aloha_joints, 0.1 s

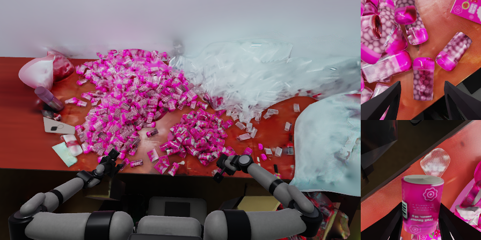R joints -59 76 -83 -112 -35 -16 -52, 309 -263 69, -1 0 -100, 60 80 0, 41. L joints -67 84 -106 -103 59 -2 -11, 313 324 80, 47 -33 -81, -58 -82 0, 51. Camera 68 -37 1138, 44 2 -90, 4 -100 -1
[-1.176, 1.467, -1.844, -1.793, 1.036, -0.039, -0.200, 0.57, -1.027, 1.328, -1.455, -1.961, -0.602, -0.282, -0.906, 0.45]

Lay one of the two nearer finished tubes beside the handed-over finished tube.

[-1.176, 1.467, -1.844, -1.793, 1.036, -0.039, -0.200, 0.58, -1.006, 1.349, -1.431, -1.879, -0.625, -0.349, -0.852, 0.33]
